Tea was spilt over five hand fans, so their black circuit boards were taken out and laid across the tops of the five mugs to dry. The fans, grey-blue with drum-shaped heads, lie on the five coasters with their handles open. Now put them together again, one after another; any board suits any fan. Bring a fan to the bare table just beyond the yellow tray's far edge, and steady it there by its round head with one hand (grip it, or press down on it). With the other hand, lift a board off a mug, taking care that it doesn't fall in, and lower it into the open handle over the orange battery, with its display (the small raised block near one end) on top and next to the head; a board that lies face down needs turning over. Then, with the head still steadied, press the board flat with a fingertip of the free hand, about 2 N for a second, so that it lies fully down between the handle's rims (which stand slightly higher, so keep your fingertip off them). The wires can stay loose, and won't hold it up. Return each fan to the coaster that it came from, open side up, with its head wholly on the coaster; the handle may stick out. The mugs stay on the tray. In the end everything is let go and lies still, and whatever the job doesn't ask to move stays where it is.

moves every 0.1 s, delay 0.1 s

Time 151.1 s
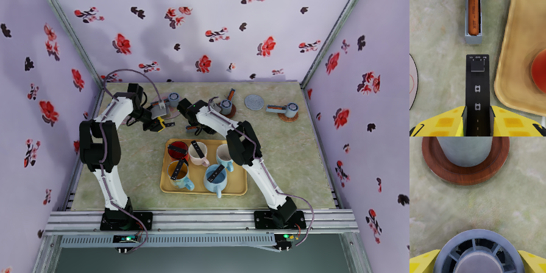C560 R509734401541579545573501432059 L454718388557581510519499402019

R504502499
R504502498
R503502498
R502502498
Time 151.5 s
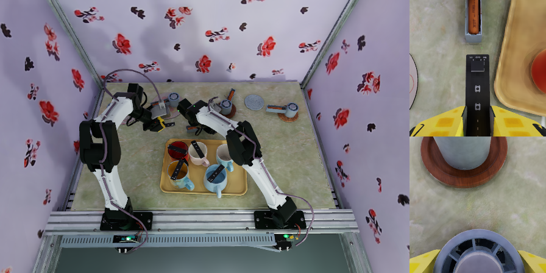C560 R510734401543578546573500432059 L454718388557581510520499402019

R501503498
R501503498
R500503497498500501536
R500503497497500501536
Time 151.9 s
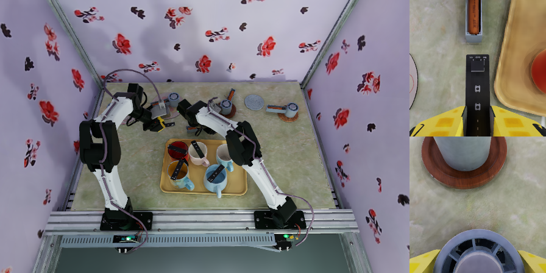C560 R510734401543577546573500432061 L454718388557581510520499402019

R499502498498500501530
R498499500
R498499500
R498499500
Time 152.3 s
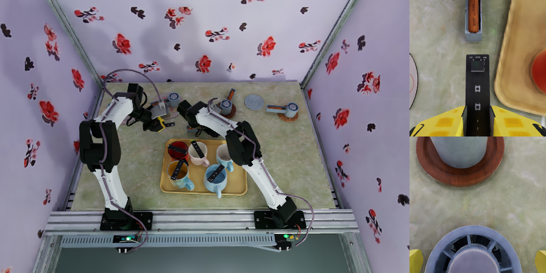C560 R511735400544578545573499432093 L453718388557581510520499402019

R498498501
R499498501
R499497501
R499482502
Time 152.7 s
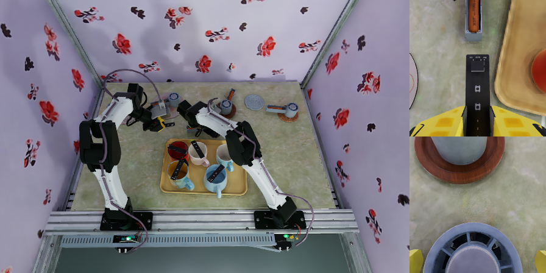C560 R510735400543578544573498432093 L453718388557581510520499402019

R499467502
R499463502
R501459500501492499500
R504460497500485496500
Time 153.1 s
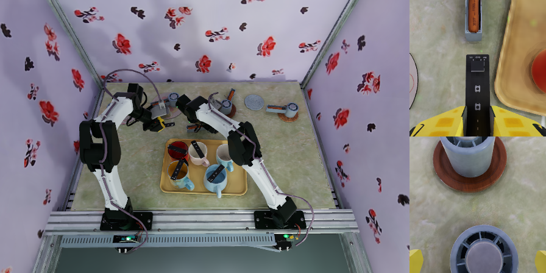C560 R509727402541578546573501432093 L453718388557581510520499402019

R504465497500486496500
R498462504506482500500
R494466508509478503500
R494472507509474502500
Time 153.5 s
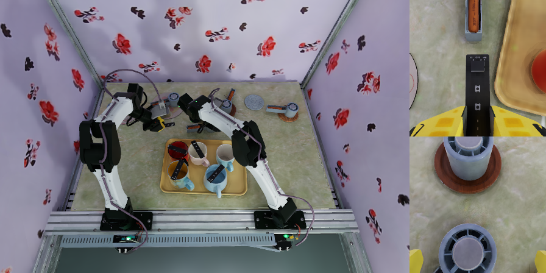C560 R512723398540578547582492443093 L453718388557581510520499402019

R488472513511471504500
R485471517513470506500
R485470518513470506500
R486469519514470507500
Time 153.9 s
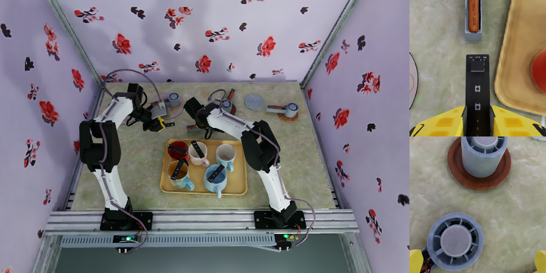C560 R513722396528578556594490467093 L453718388557581510520499402019

R485468520514470508500
R485468518514470508500
R484468518515469508500
R483468516515469509500
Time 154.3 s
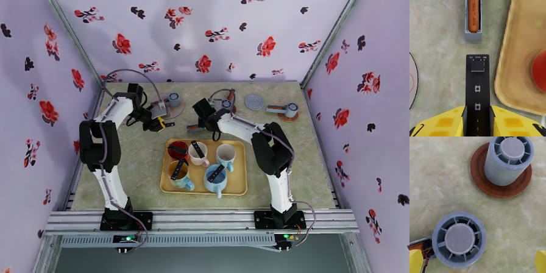C560 R513721397511577563599492493093 L453718388557581510520499402019

R483467515515468509500
R483466515515468510500
R482465514516468511500
R482465513516468511500
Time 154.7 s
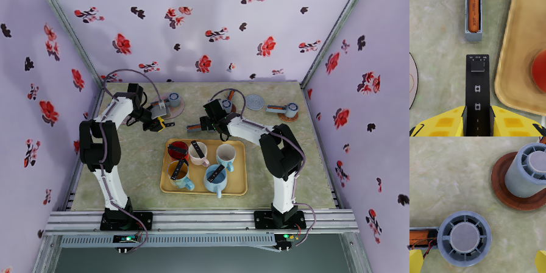C560 R513722398491576564598495520093 L453718388557581510520499402019

R482465511516468511500
R482466510516467512500
R482467509517467512500
R482472508517467513500
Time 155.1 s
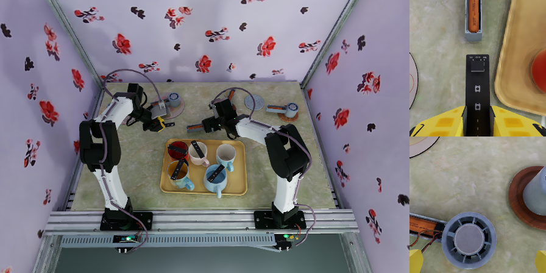C560 R513722399470574560589499545093 L453718388557581510520499402019

R482476507517466513500
R482481506516466513500
R483487505516466512500
R483494503514466512500 L509501502
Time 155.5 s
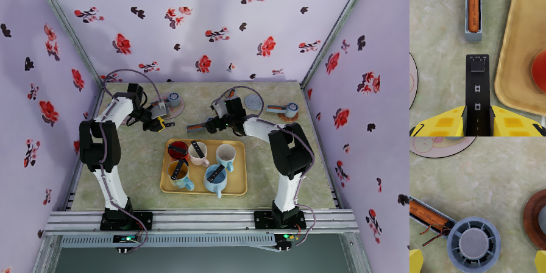C560 R512722400449568553574503567093 L453718388557581510520499402019

R484500500512466511500 L518501504
R485495500511468510500 L527503507
R485485503512471511500 L535505508
R485478505513479510500 L538508511
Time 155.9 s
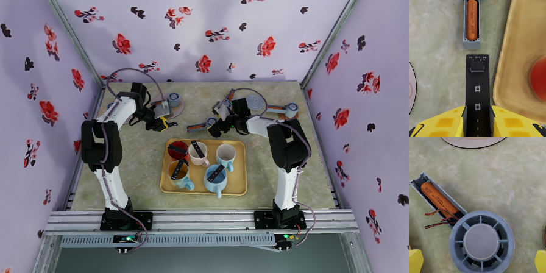C560 R511727399433564538554507584093 L458717388557581510519499402019

R488480503511485508500 L538513512
R490489501508490506500 L538516513
R492494503507493505500 L539516513
R493494504506495505500 L527513511
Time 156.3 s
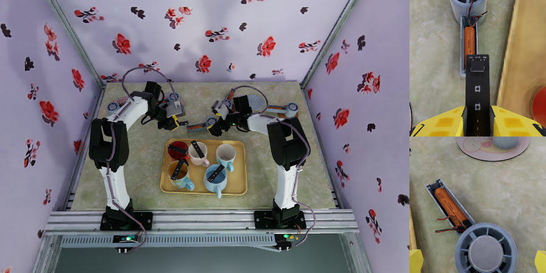C560 R509726399426559532543505590093 L471718390557581509518499402019

R494498505507496505500 L524514511
R494499506507496505500 L521515511
R494502506507496506500 L522517512
R494504505507496506500 L523518509
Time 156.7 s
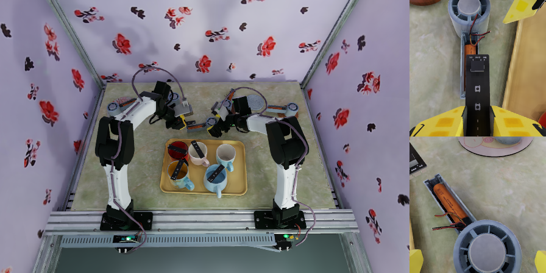C560 R509728399426560531543506590093 L478720392557581510519498402019

R494503505508496506500 L519518508
R495501504508496505500 L514516507
R495500503508496505500 L512515508
R495499503508496505500 L511514508
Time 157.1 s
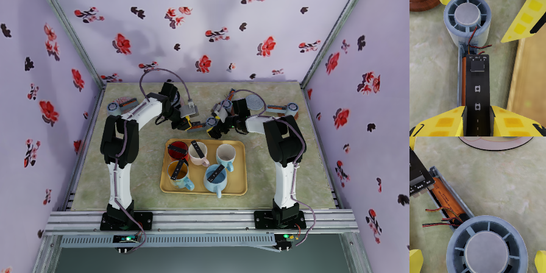C560 R509732399426559531543506590093 L483723393557582509519498402019

R496500503507496505500 L512514507
R496501503507496505500 L512515506
R496500503507496505500 L511515506
R496498502507496505500 L509513506
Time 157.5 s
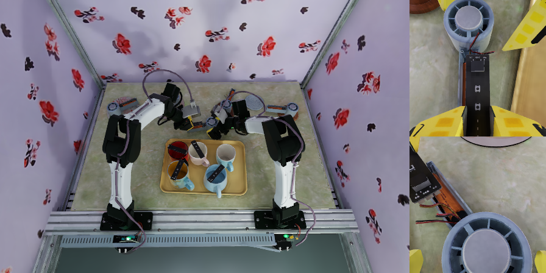C560 R509734399426559531542505590093 L485725394557582510520498402019

R496495503507496505500 L506511505
R496493503507497505500 L505509505
R496493503507497505500 L505509504
R496493503507497505500 L504509504
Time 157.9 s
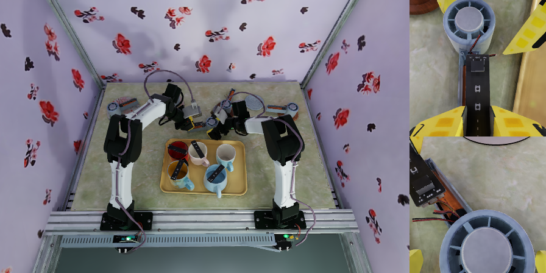C560 R509735400426559531542505591093 L486725394557582510520498402019

R496494502506497505500 L504509503
R496493503506497505500 L503506502
R497493504505498504500 L501502501
R498494504504498503500
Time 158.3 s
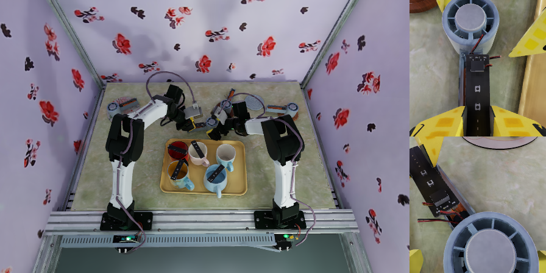C560 R508734399424556531540504591093 L487728395557582510520498402019

R499496503503499501500
hold
hold
hold
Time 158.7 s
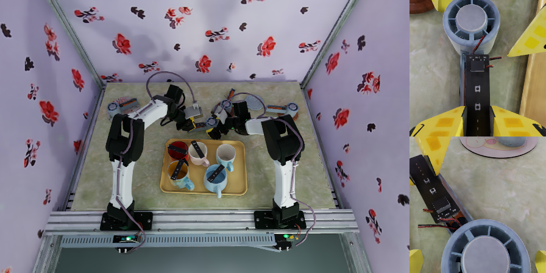C560 R508733400422554532539501592093 L487728395557582510520498402019

hold
R500501499499500500460
R500501500499500500460
R500501500499500500460
